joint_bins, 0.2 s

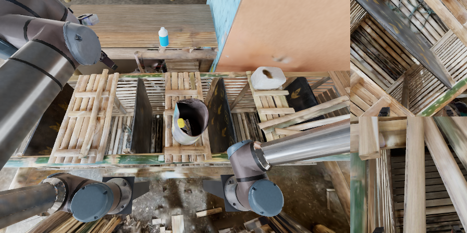R joints 10 -51 75 -92 -83 17, 271 -888 65, 5 38 -93, 99 -12 0, 74. L joints 77 -97 100 -108 -99 31, 512 280 353, 22 -22 -95, 71 71 0, 61. Camera 72 19 774, 41 -1 -91, -2 -100 1

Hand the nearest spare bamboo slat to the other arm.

129 130 130 124 127 129 161 128 128 128 128 128 128 177
